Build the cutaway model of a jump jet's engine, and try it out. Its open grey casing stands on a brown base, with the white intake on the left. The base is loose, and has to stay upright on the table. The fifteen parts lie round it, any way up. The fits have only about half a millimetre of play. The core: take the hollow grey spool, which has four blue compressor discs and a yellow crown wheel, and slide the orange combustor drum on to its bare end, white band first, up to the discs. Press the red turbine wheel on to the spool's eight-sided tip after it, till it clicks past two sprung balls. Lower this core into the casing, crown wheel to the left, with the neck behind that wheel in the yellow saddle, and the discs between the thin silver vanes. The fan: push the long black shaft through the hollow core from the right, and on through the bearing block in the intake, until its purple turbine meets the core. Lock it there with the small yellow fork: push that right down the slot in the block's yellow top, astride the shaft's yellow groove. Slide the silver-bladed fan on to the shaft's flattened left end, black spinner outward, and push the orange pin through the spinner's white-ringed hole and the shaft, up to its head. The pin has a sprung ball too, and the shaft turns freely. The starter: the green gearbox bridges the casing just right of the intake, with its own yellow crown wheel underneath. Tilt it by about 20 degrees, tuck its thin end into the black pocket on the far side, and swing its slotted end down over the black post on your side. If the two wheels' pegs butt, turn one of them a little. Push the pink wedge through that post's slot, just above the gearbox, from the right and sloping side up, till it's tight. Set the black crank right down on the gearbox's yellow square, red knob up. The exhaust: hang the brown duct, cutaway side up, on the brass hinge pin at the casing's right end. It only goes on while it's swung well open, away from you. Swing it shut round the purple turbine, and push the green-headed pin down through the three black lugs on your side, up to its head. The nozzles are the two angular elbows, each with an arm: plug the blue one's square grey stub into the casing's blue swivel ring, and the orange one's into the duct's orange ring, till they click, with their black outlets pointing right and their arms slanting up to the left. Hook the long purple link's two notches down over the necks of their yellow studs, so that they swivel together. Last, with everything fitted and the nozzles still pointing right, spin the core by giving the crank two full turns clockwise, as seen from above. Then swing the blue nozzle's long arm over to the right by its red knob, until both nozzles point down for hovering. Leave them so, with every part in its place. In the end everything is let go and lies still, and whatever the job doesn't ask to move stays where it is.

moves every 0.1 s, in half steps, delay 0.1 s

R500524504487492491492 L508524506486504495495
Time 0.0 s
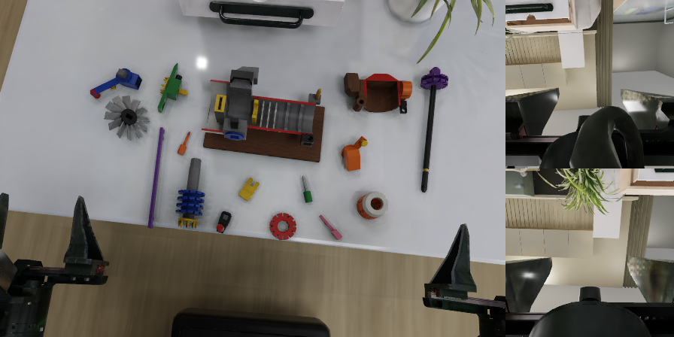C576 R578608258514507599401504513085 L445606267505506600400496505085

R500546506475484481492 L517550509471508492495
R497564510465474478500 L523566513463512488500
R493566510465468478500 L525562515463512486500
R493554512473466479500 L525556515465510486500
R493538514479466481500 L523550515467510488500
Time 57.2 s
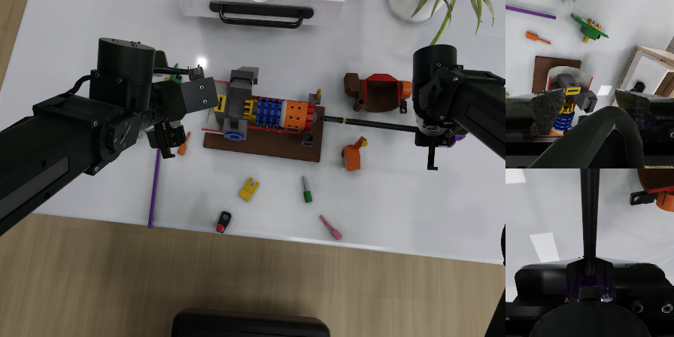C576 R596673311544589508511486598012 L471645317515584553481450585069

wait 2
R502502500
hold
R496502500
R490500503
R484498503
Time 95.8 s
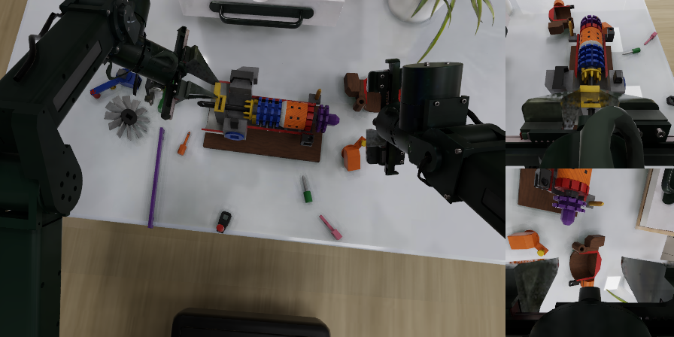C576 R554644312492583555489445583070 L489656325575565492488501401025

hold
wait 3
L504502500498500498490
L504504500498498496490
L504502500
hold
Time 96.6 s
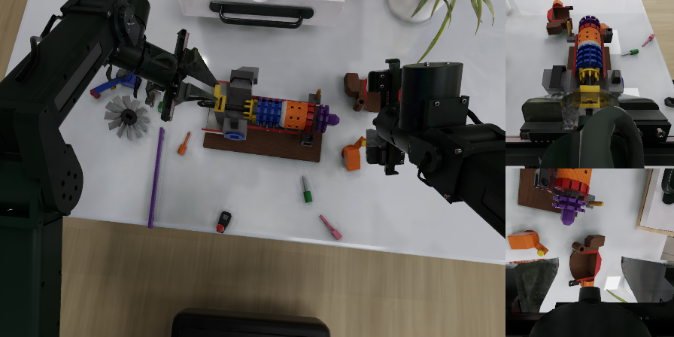C576 R554644312492583555489445583070 L489657325576564490489498401025

L502500504
L500502502
L500506502
L500510504
L500512504
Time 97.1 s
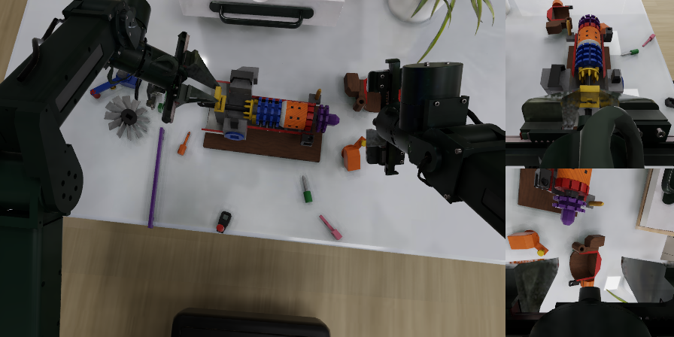C576 R554644312492583555489445583070 L489658325577564491489499401025

L500514504
L500514504
L500512502
L500512502
L500516502
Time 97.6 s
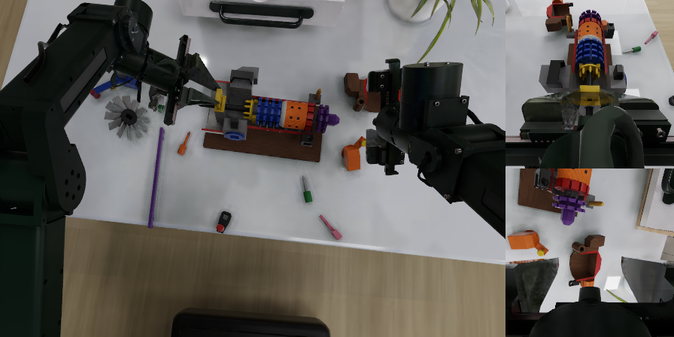C576 R554644312492583555489445583070 L489661325577563491489499401025

L500516502
L500516502
L500514502
L500510502
L500508502
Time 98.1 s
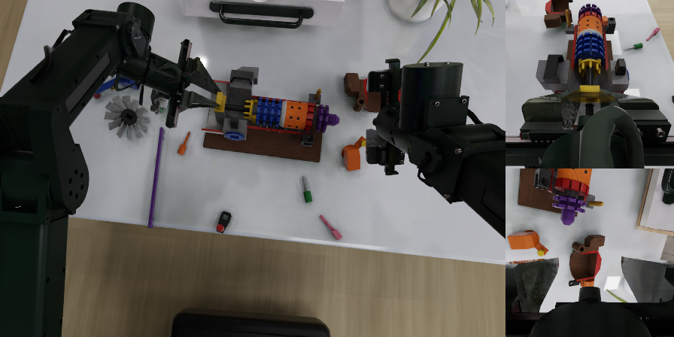C576 R554644312492583555489445583070 L489664325577563491489499401025

L500510502
L500514502498500502490
L500514502
L500516502498500506490
L500518502500500506490
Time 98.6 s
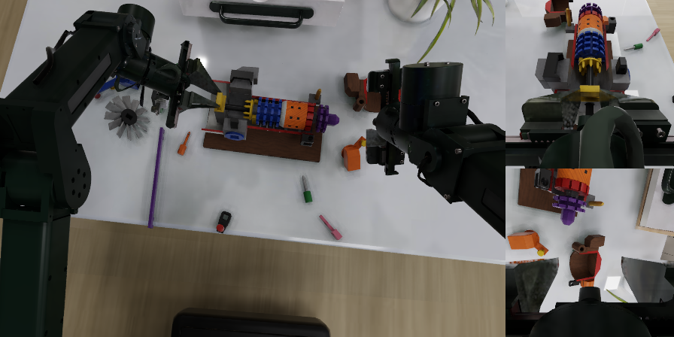C576 R554644312492583555489445583070 L489665325578562490489498401025

L500520502500500508490
L502524502500500508490
L500500500500500500490
hold
L502504498
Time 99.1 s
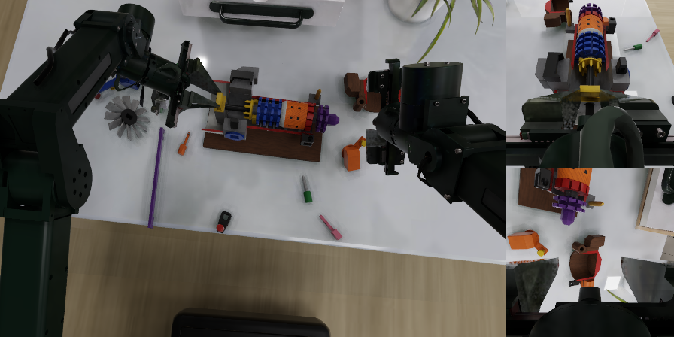C576 R554644312492583555489445583070 L489665325578562490489497401025

L502504500
L502504500
L502504500
L502504500500500502526
L502504500500500502526
L500502500500500502520
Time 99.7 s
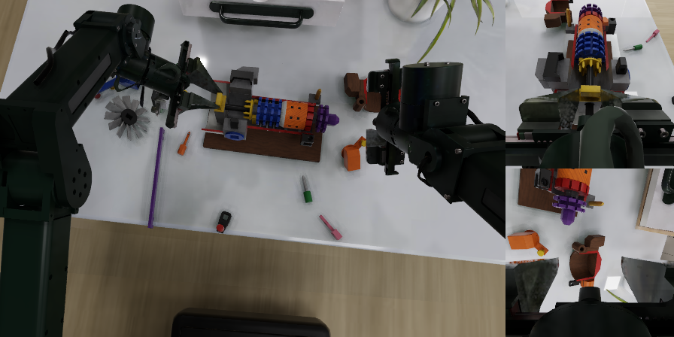C576 R554644312492583555489445583070 L490665325578562490489497401046

hold
hold
hold
hold
L478482503
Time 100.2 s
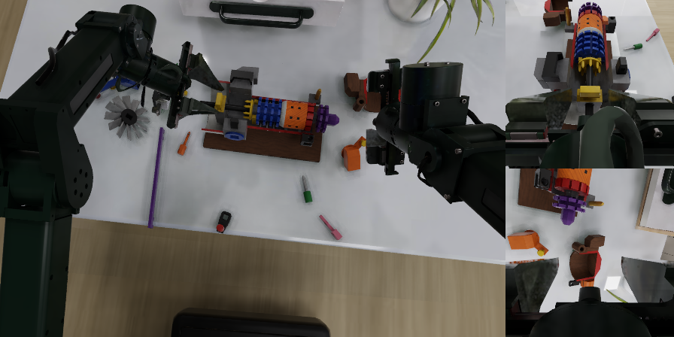C576 R554644312492583555489445583070 L489665325577563490489497401049

L458466506
L446458505520510497500
L448460499540522494500
L464470498558532493500
L474478501568536490500
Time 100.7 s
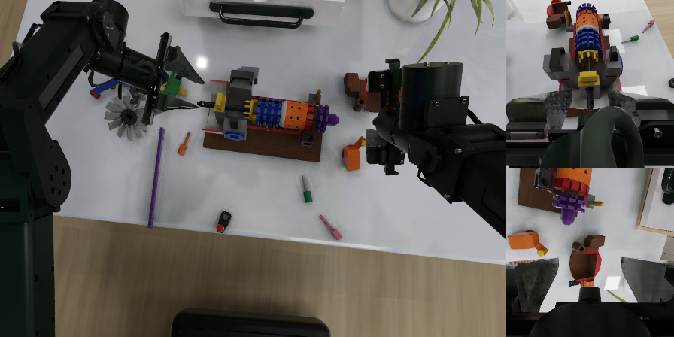C576 R554644312492583555489445583070 L478659325578562494480515403049

L478488505572538492500
L476492505574538494500
L476492505576538494500
L476492507576538496500
L476492507576536498500
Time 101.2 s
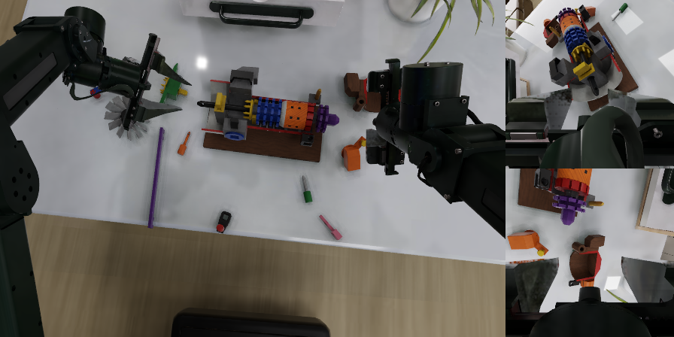C576 R554644312492583555489445583070 L472659324580560504458560432049

L478492505576536500500
L476492507578536500500
L476494507578536502500
L474494507578536504500
L476492507578536506500
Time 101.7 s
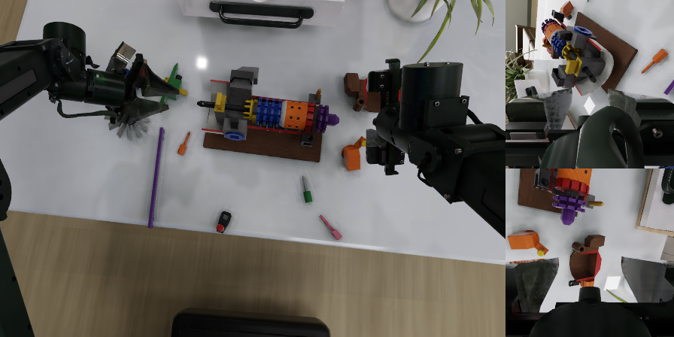C576 R554644312492583555489445583070 L466661323581557514445582485049

L474492507579536508500
L474494507579534510500
L472494506579534512500
L472494508579534514500
L470494508577534514500
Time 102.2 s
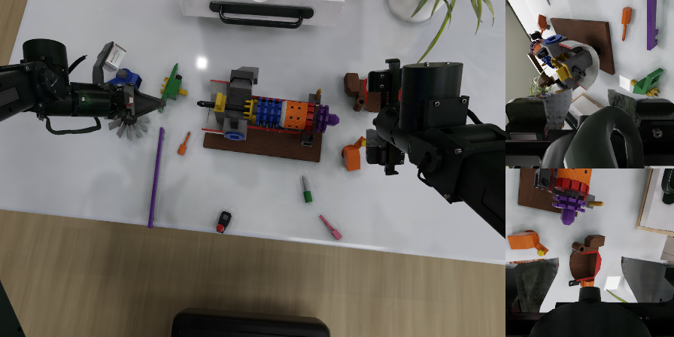C576 R554644312492583555489445583070 L459663321581554524442569542049

L470496506577534516500
L468498504577534518500
L468498504577534520500
L464500504575534522500
L462502502575534522500
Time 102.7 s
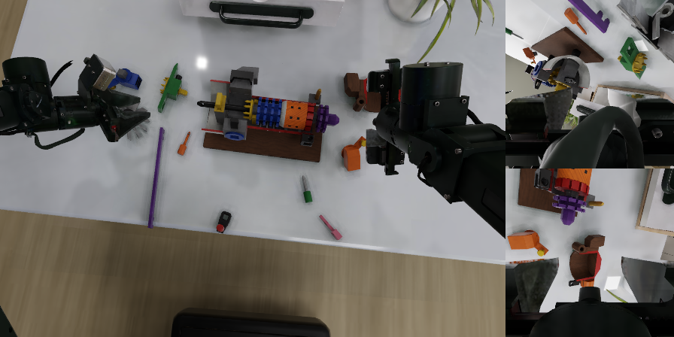C576 R554644312492583555489445583070 L450666320579552532449526582049

L454508501575532524500
L448516497573532524500
L423532492555526519500
L405544487539518514500
L419556486520510505500
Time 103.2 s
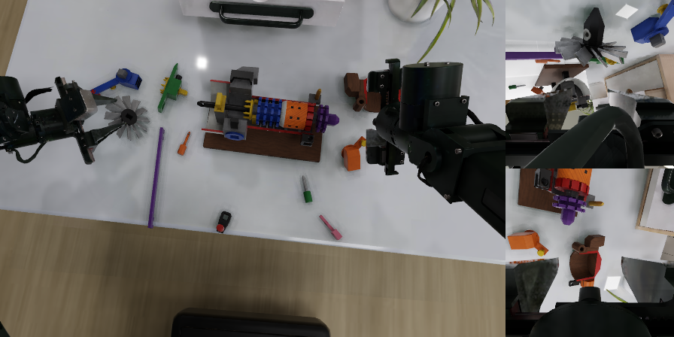C576 R554644312492583555489445583070 L433674319577550540466478591049

L443560489510508499500
L492550502506506496500
L525538509504504496500
L525516513504502496500
L515498509504502496500
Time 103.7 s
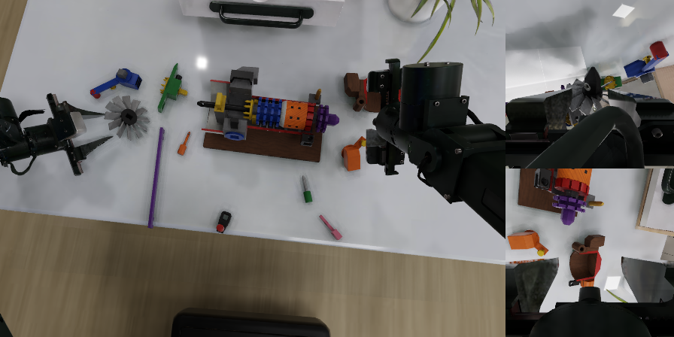C576 R554644312492583555489445583070 L428687319577550539470474592049

L502490506
L502492502
L502492502
L504492502
L502494500
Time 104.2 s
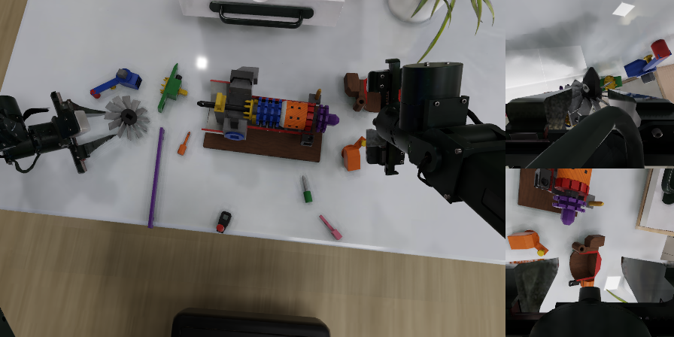C576 R554644312492583555489445583070 L428686320578549540469474591049

L502496500
hold
hold
hold
L512506507
L523512513
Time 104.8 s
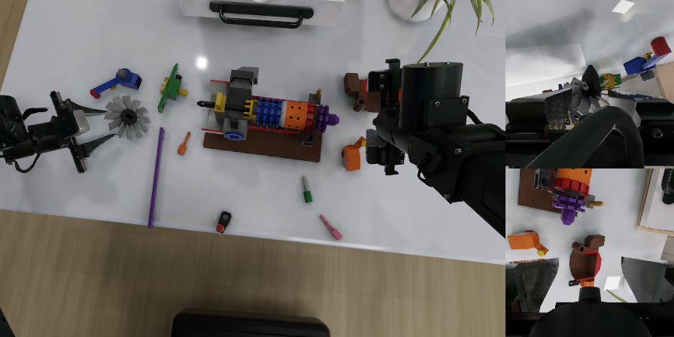C576 R554644312492583555489445583070 L429686320578548540469474591049

L533518518
L533520518
L525518515
L517514511
L506510508
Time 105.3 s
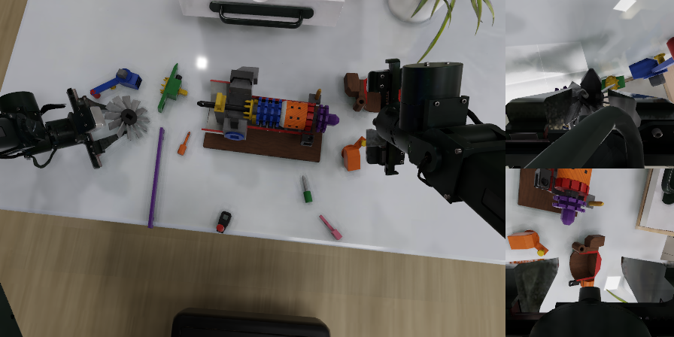C576 R554644312492583555489445583070 L436689323579547540469474592049

L500508504
L498506502
L498504502
L498504502
L498504502
hold
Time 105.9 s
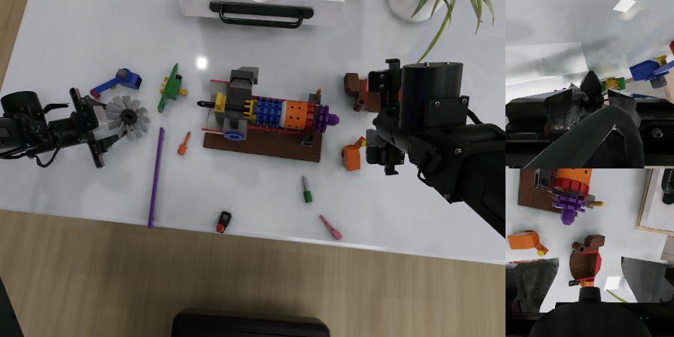C576 R554644312492583555489445583070 L436690323579547540469474591049

hold
L500502500500500502460
L500500500500500502460
L502500500500500500465
L500500500500500500475
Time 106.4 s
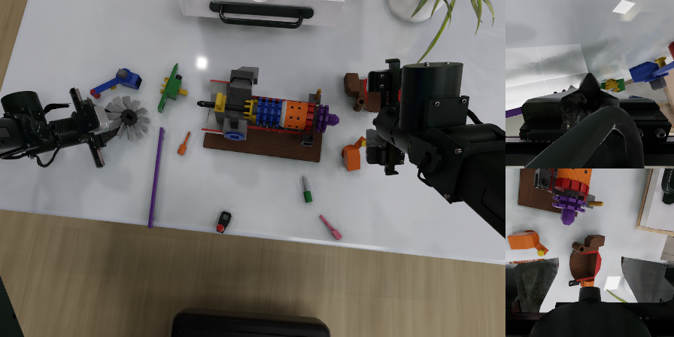C576 R554644312492583555489445583070 L436690323578548540469474591026

L500498500500500500475
L500498500500500500475
L500486500
L500470500
L500456502
L500448504
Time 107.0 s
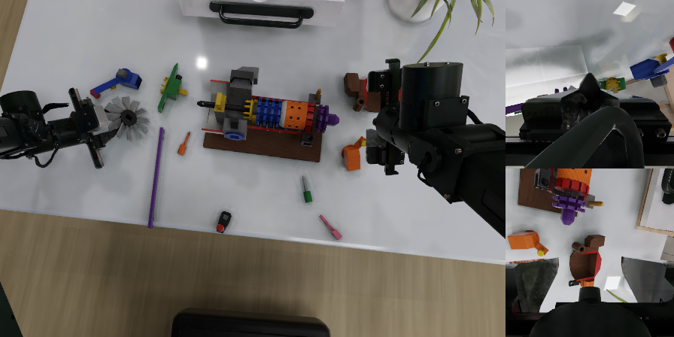C576 R554644312492583555489445583070 L436687323578549540469474592026

L500456504
L500466502
L502480500
L502490500
L500492502
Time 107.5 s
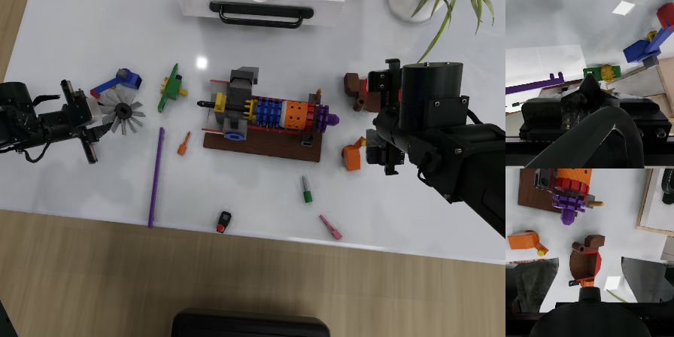C576 R554644312492583555489445583070 L436681323578549540469474592026

L500492502
L500492502
L500492504
L500492504
L500492502
L500494502
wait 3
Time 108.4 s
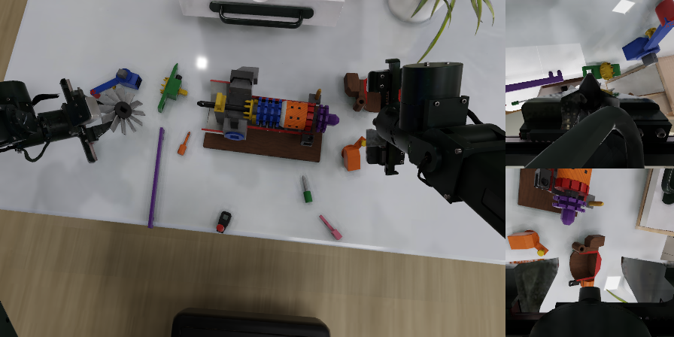C576 R554644312492583555489445583070 L436680323578548540469474592026

hold
L522480503493506518490
L544460506488512537490
L569452510483520557490
L579460508480522565490
L578480502474522572490
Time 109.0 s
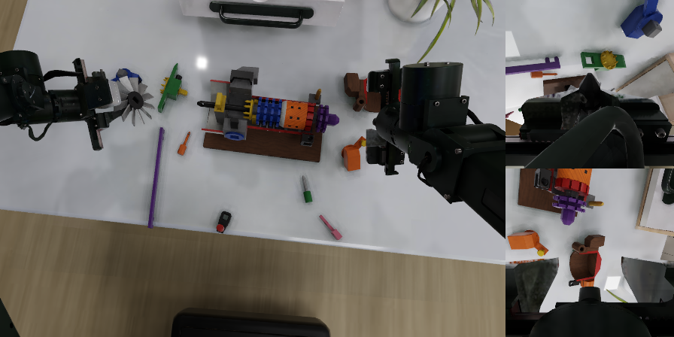C576 R554644312492583555489445583070 L448671326564572527487476596026

L572492500474520574490
L566508496476518569490
L560522497478516565490
L547536489482508545490
L537536482487502525490
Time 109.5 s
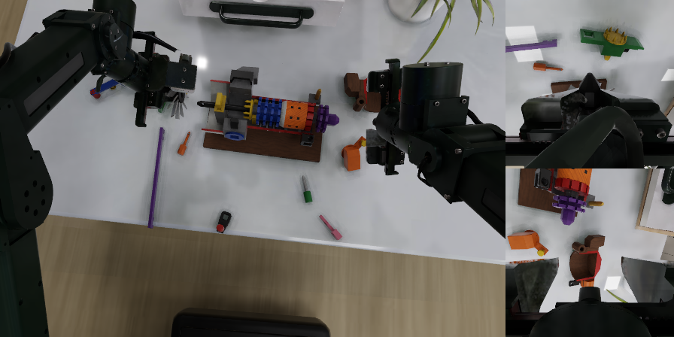C576 R554644312492583555489445583070 L467670328526596506513490599026

L513522489495498512490
L498510500498498508490
L492506502
L492506500
L492508498
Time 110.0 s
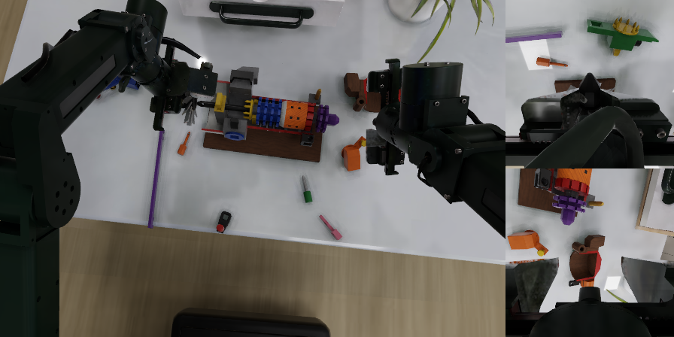C576 R554644312492583555489445583070 L470672326523597504512493599026

L492508498
L494506498
L498504500
hold
hold
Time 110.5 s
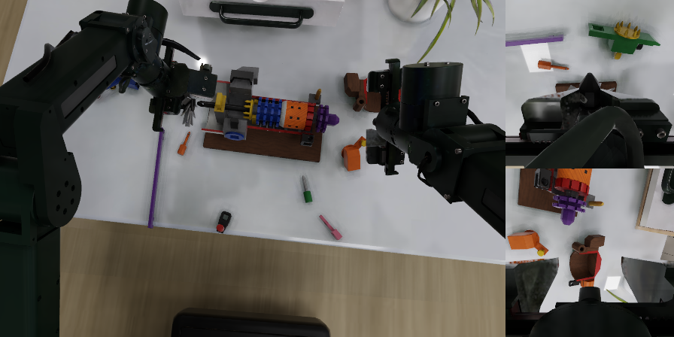C576 R554644312492583555489445583070 L469673326521598503512494599026

hold
hold
L504500502
L506500502
L512500499
L516500497
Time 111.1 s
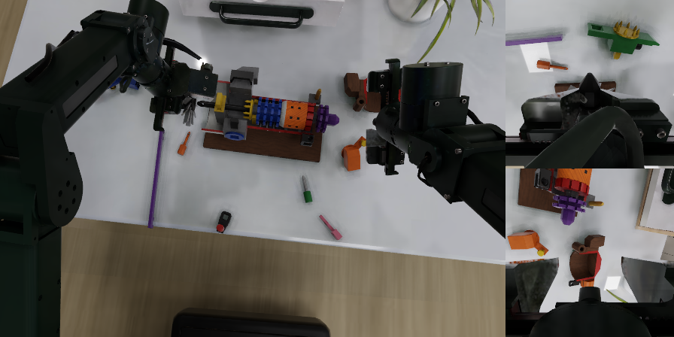C576 R554644312492583555489445583070 L470673327521598504512494599026

L516500497
L514500497
L514500499
L514502499
L516500499
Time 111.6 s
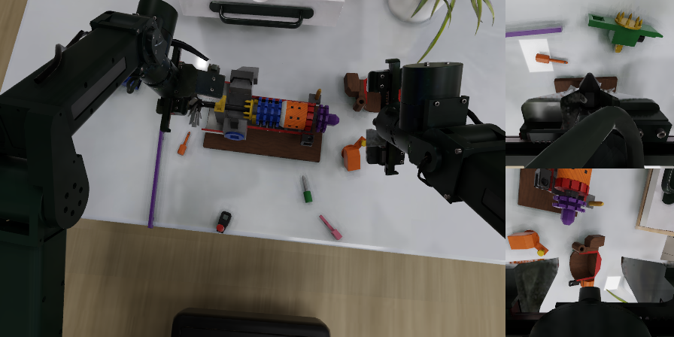C576 R554644312492583555489445583070 L473673326520598503512494599026

L516500499
L514500499
L514500499
L516500499
L516500499
